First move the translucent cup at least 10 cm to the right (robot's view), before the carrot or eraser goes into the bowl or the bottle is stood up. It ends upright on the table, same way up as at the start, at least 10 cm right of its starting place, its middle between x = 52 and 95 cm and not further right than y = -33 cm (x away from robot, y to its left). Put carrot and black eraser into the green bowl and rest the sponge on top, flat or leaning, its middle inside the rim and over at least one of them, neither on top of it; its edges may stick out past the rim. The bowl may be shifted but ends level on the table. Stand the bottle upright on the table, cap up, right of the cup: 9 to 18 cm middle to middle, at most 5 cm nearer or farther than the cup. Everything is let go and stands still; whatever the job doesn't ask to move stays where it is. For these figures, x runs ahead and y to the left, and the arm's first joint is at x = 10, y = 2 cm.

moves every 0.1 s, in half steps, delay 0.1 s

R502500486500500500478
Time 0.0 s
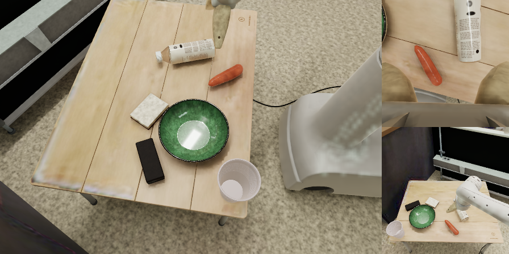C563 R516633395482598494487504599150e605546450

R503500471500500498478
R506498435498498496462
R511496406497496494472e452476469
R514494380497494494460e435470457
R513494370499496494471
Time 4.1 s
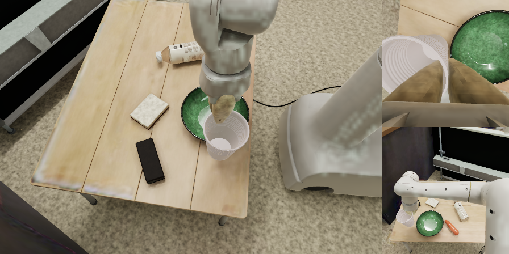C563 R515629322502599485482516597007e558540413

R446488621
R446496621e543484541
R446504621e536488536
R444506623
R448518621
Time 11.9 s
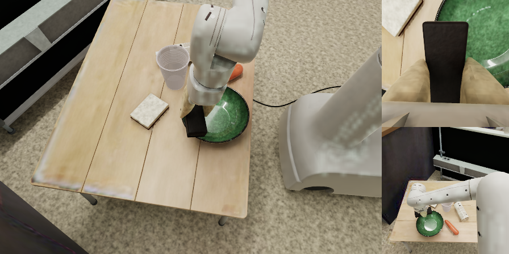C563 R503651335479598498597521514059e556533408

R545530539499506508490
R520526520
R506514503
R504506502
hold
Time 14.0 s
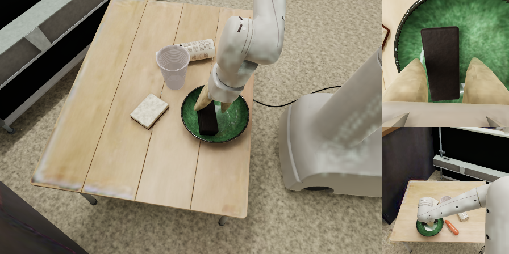C563 R514661346477597501597523499073e561535416

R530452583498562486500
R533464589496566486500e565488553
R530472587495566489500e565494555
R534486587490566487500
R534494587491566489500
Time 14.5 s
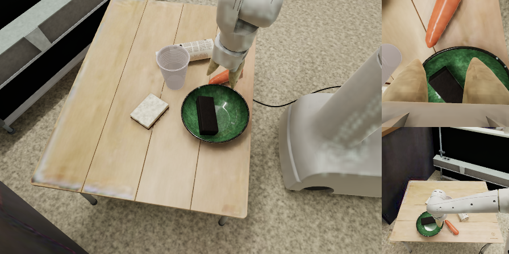C563 R522652367492600506583510445073e576530427

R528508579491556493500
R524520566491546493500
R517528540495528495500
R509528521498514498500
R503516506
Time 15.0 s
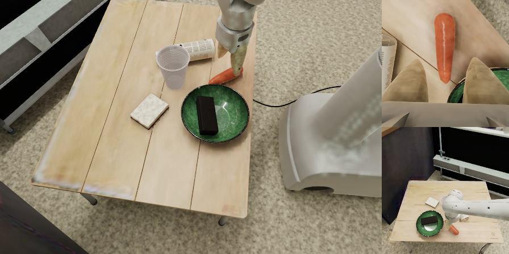C563 R528656382500600501555501416073e586532436

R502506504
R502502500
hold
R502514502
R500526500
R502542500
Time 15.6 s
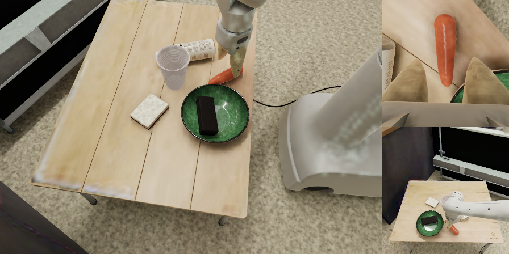C563 R528659382500600501553501415073e585534436

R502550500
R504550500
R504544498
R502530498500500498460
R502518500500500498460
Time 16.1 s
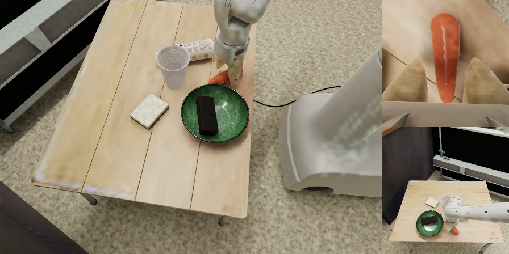C563 R528670382500600501553500415066e580540437

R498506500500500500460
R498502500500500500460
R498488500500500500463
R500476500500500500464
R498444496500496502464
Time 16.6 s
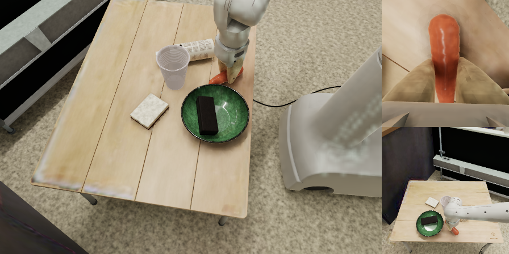C563 R529670382501600500554500416036e579540437

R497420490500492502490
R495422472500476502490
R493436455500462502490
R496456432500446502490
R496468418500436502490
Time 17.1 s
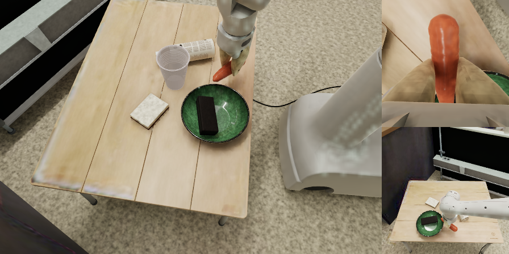C563 R529655375501600501571500430036e583533434

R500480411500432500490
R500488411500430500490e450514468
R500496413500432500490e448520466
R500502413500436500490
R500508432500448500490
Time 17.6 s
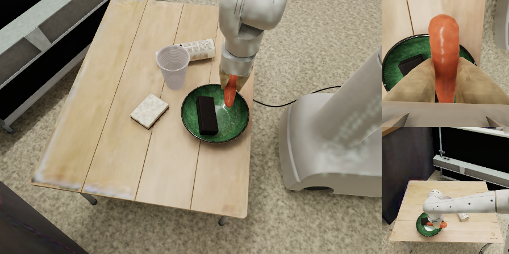C563 R528652355500600501599500485036e572534426

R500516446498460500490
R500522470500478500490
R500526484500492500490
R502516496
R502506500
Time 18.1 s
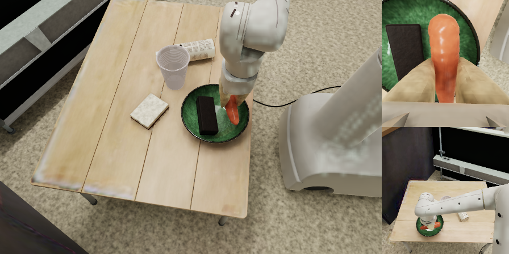C563 R528656345499600501600501509036e563538420

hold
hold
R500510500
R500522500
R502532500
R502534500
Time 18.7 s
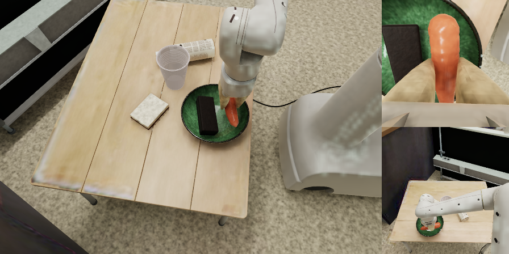C563 R528659345499600501600501509036e562539420

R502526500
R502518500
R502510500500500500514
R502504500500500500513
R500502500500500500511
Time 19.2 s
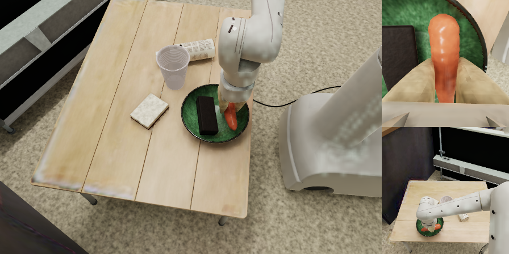C563 R528664345499600501600501509042e559542419

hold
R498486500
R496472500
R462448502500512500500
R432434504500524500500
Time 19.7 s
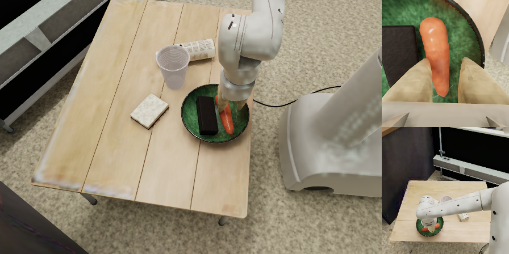C563 R527661345500600501600500508048e560541419

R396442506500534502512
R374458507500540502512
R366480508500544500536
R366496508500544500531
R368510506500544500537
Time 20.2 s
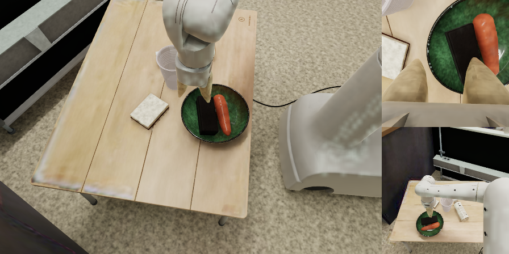C563 R498650348499600501596501474080e555542414

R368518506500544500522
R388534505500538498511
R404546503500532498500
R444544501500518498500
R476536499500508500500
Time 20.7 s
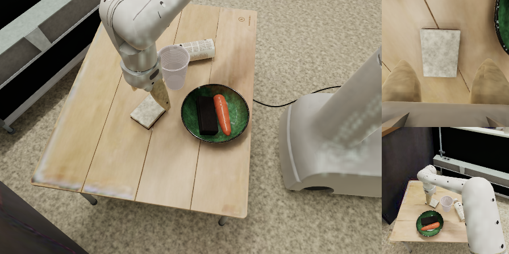C563 R469657349500600501582500443109e542554404

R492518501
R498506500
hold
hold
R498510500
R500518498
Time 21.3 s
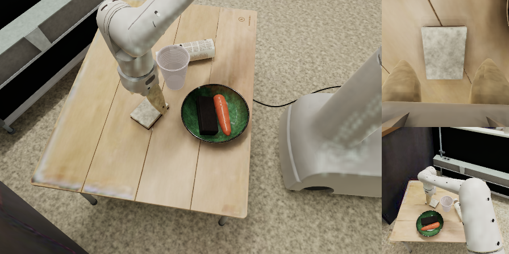C563 R467661349500600501581501441109e539557403

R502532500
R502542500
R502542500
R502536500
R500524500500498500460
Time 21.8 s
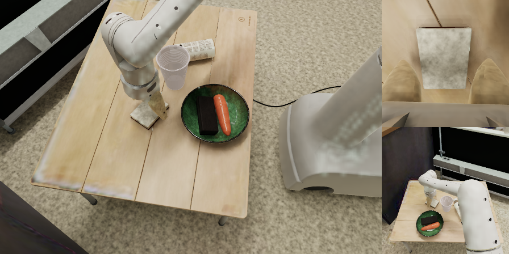C563 R467669349500600500581501441109e538561402

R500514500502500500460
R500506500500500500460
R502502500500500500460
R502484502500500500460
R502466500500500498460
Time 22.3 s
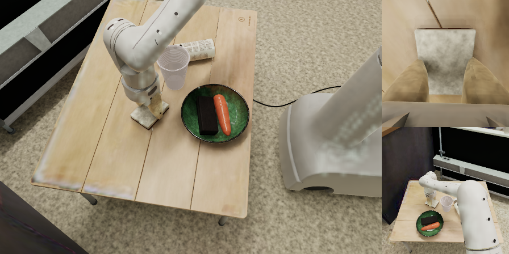C563 R467671349500600501581501441066e537562402

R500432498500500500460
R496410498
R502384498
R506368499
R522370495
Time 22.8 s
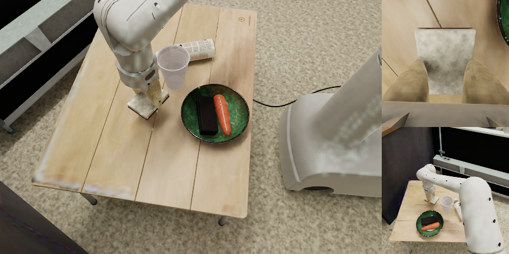C563 R469652349501600502581500441066e542552403

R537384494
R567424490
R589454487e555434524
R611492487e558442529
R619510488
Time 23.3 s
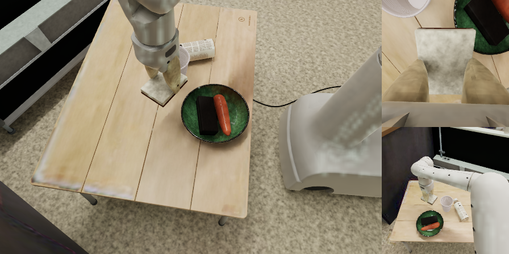C563 R485633346500600501581500441066e552537407

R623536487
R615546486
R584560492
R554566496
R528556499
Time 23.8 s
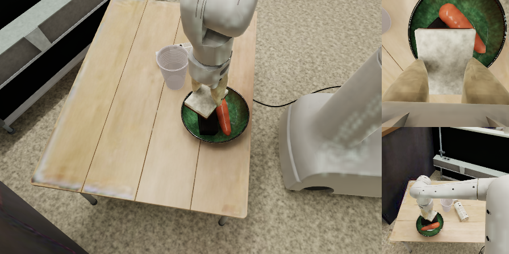C563 R511645343499600501581501441066e561532413

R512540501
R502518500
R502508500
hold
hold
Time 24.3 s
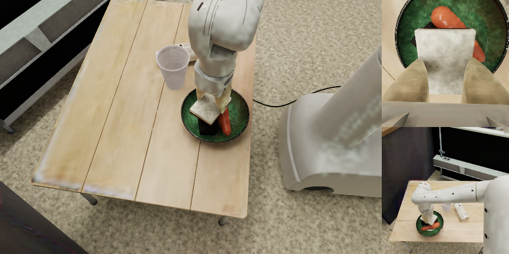C563 R513651343500600501581501441066e558536413

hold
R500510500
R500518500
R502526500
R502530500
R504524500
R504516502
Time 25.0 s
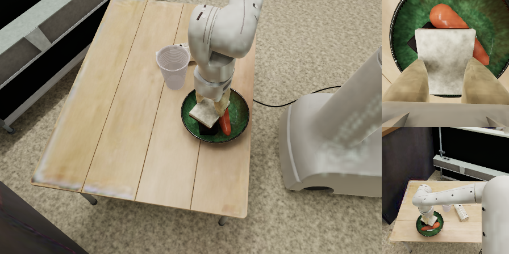C563 R513656342500600501581501441066e556538413

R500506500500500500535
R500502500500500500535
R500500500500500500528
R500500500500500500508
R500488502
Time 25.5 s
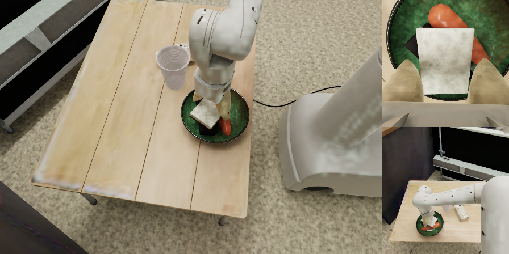C563 R513658342500600501581501441099e556538413

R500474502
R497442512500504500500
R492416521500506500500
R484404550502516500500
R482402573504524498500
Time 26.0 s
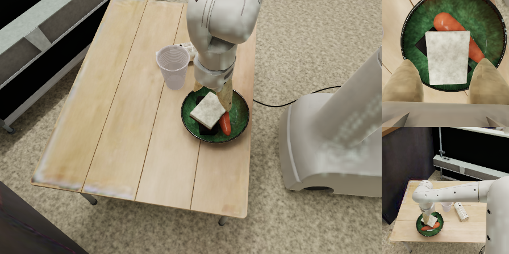C563 R513646346501600502579500438099e562533415

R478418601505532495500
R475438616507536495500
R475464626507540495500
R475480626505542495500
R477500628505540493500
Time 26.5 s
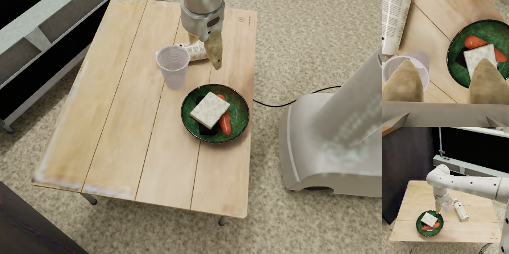C563 R508631373507600506557501418099e573527423

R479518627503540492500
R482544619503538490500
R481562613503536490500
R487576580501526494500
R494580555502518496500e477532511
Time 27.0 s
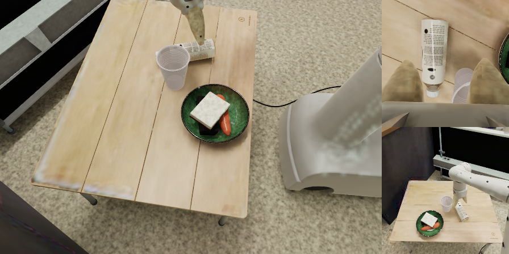C563 R502640402516599505527500404099e574534430

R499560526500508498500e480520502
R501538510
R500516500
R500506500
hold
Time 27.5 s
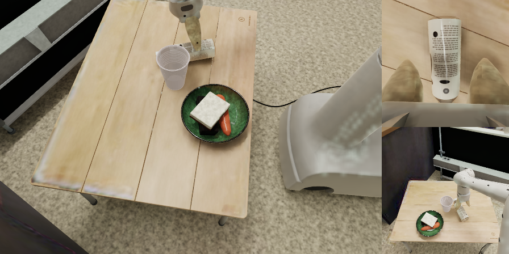C563 R501651407517598504521500402099e570539432

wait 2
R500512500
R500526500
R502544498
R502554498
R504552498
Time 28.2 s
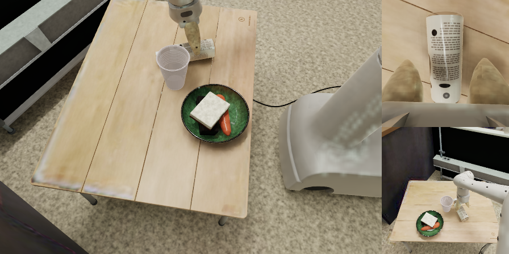C563 R501657407517599504521500402099e569541432

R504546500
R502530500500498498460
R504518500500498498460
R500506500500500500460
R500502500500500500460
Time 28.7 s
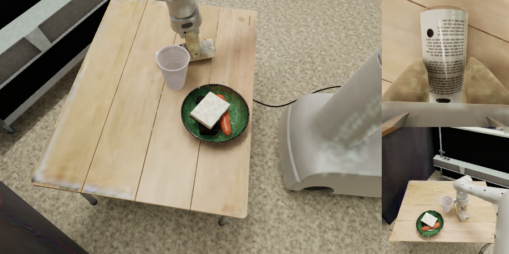C563 R501665407518598504522500402064e566545432

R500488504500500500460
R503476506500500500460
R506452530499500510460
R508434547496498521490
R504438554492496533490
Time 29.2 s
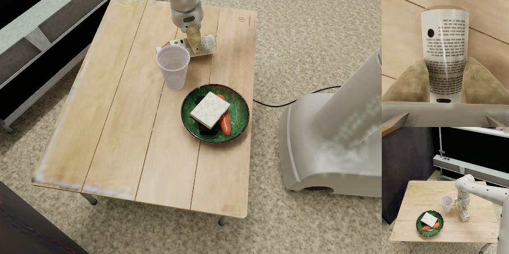C563 R502660410513599503523500403062e572542434

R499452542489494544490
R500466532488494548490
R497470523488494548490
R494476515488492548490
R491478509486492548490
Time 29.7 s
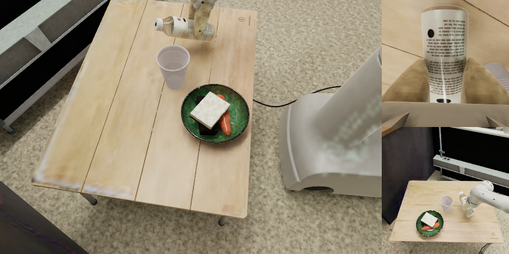C563 R500651418473596492530501405062e598535445

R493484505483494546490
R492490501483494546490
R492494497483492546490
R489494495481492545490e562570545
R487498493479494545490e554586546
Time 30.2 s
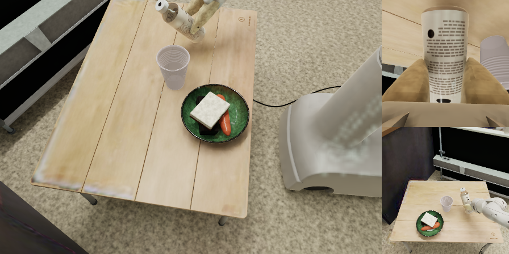C563 R496646418436573476537502407062e617541454

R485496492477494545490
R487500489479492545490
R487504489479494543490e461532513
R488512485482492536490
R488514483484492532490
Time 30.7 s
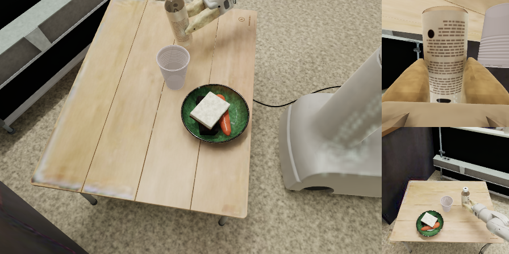C563 R491644415415534460543501410061e619556461

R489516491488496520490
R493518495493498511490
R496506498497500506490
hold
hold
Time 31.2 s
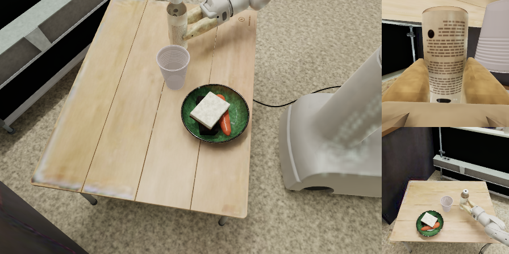C563 R489648413412518456545501411061e613566464

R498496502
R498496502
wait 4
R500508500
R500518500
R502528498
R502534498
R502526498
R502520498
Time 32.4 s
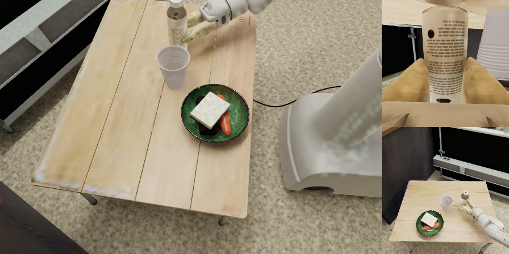C563 R489652413412518456545501411061e612569464

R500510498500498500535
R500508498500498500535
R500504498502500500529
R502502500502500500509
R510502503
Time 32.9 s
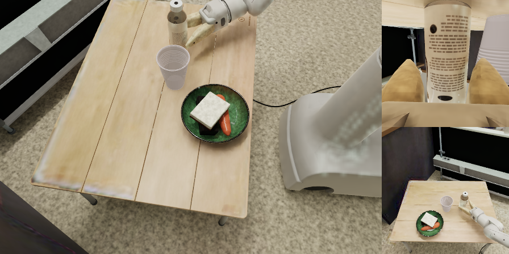C563 R489653413412518456545501411095e612570464

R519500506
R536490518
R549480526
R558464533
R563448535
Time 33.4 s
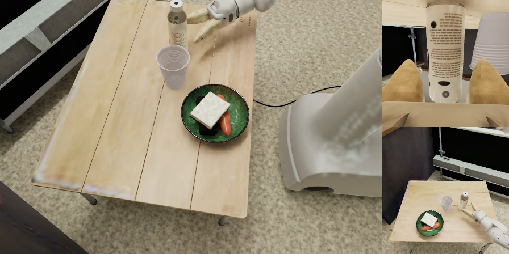C563 R497650417412518455545501411095e617565464

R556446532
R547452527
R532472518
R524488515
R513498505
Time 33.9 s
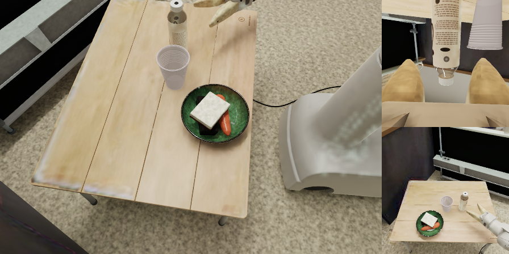C563 R508640423412518456545501411095e627552462

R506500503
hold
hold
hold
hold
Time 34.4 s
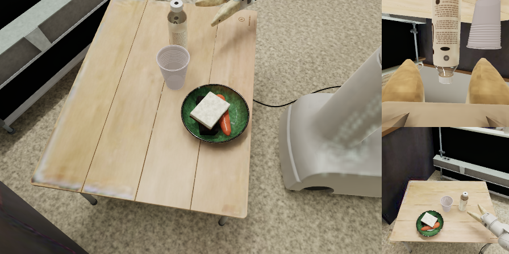C563 R509640423412518456545501411095e628552462

hold
hold
hold
hold
hold
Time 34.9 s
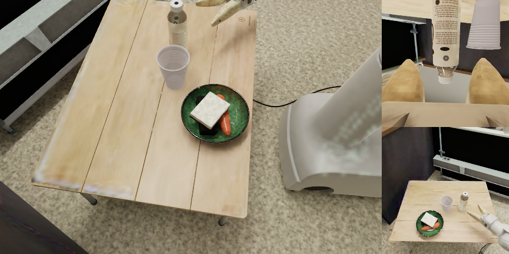C563 R509640423412518456545501411095e628552462

hold
hold
hold
hold
hold
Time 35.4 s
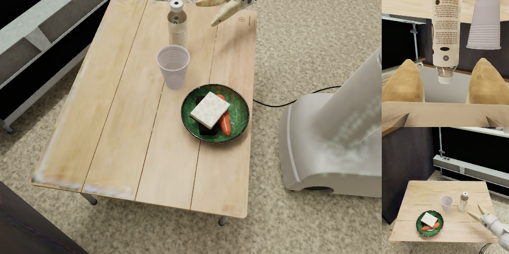C563 R509640423412518456545501411095e628552462

done
